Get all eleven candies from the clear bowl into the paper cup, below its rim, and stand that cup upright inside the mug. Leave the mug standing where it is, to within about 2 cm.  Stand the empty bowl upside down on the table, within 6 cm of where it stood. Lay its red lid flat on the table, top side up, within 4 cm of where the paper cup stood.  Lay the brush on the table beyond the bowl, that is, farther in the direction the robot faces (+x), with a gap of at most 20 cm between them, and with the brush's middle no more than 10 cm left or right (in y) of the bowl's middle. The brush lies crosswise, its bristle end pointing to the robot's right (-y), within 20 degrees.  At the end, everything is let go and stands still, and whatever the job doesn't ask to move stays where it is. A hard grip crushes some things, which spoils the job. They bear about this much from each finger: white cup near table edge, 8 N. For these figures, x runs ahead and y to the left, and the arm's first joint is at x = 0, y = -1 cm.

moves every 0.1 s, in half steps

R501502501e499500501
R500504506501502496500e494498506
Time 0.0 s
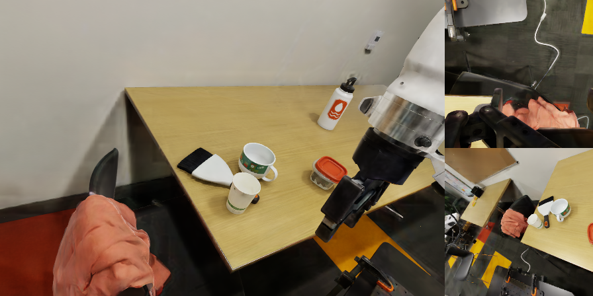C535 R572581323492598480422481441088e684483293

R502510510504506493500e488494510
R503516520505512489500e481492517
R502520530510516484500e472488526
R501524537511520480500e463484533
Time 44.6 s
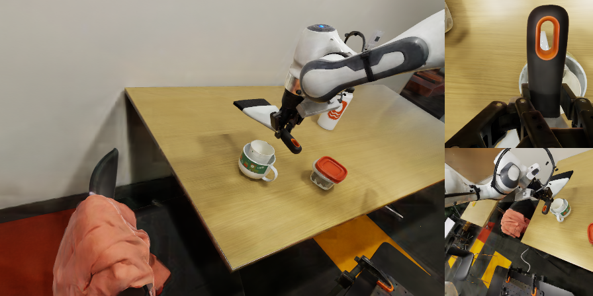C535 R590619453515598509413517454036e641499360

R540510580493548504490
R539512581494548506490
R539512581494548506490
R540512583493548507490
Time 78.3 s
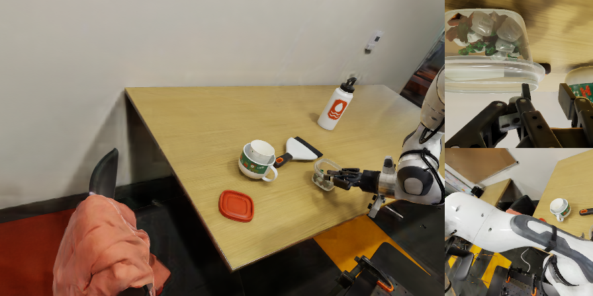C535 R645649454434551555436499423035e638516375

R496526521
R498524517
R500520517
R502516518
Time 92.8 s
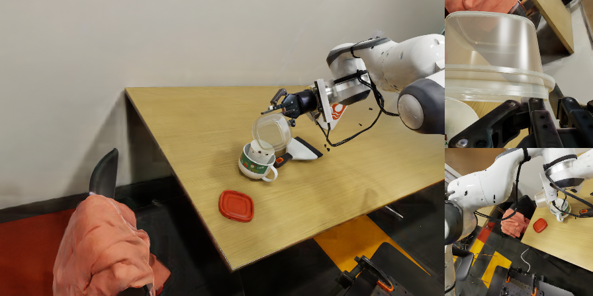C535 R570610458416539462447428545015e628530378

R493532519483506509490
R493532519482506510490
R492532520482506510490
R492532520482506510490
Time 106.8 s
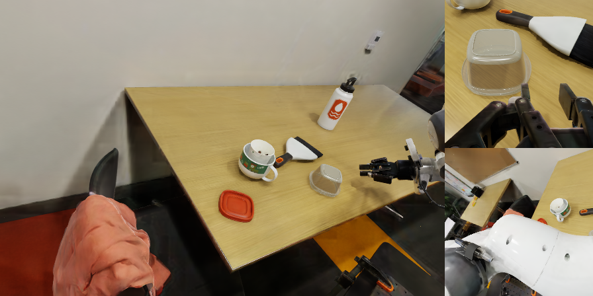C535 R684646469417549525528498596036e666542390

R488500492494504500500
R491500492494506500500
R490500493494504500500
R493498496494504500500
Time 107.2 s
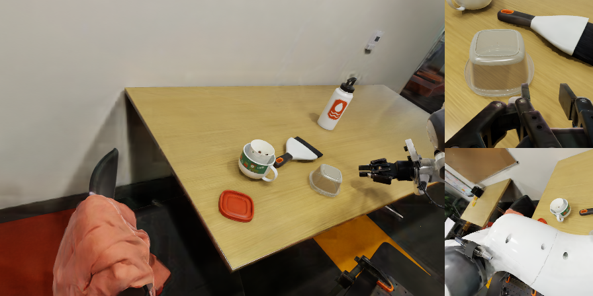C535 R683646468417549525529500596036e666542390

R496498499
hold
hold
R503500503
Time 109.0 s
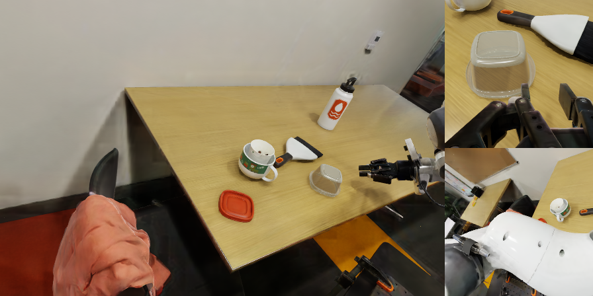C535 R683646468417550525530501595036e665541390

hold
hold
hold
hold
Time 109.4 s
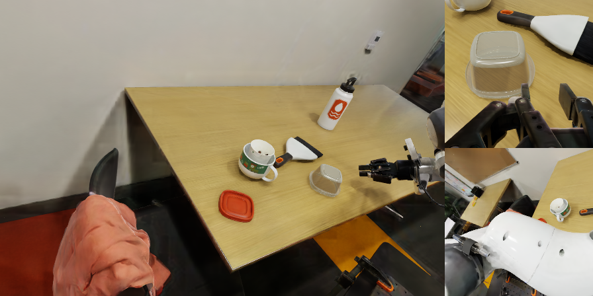C535 R683646468417550525530501595036e665541390

done
